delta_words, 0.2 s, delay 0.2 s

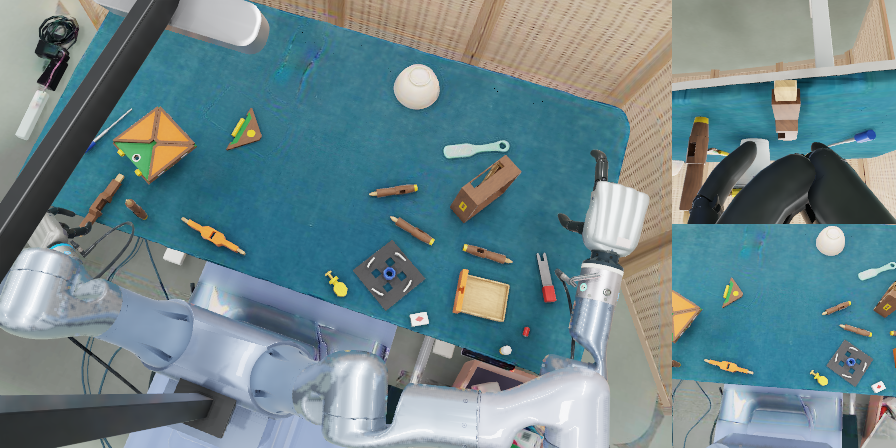R 407 833 324, -34 60 72, 25 -68 69, 106, tips -30 63 143, -38 155 146, -39 76 93, -50 75 74, -64 75 60. L -582 1172 377, 38 64 67, -86 -1 50, 39, tips 13 91 125, 34 120 150, 30 72 85, 43 79 70, 57 75 56. Camera 1224, 0 95 30, 100 0 0

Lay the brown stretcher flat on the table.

R right 0 tipaway 0 L right 1 down 7 away 2 ccw 1 tipright 1 close 1t500500500i500500500
